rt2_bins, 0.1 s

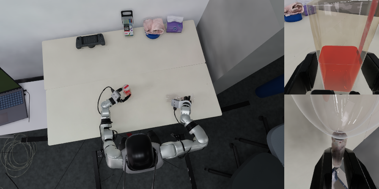R 288 -346 77, 57 -31 -76, 76 -15 63, 14. L 395 33 93, 44 -88 -17, -89 -45 2, 56. Camera 79 -16 1238, 24 -4 -97, -17 -99 0

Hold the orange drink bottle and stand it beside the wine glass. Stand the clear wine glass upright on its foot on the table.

0 128 128 128 128 128 128 232 128 128 128 128 128 128 97
